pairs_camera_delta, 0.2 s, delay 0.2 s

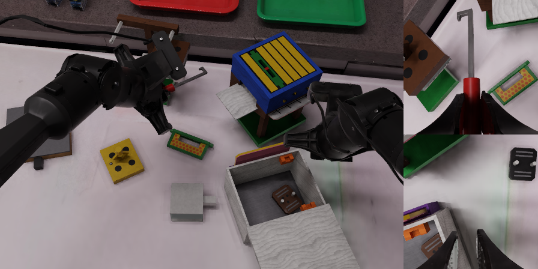R 216 27 715, 1 22 98, 100 6 -2, 17. L -73 -76 709, 30 -4 95, 48 87 -12, 14. Camera 752, 0 -51 -86

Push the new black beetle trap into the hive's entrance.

R: position x=+40 y=-16 z=+41 rotation rx=+5.3 ry=+1.4 rz=+1.4 grip=+1 | L: position x=+0 y=+0 z=+0 grip=-14
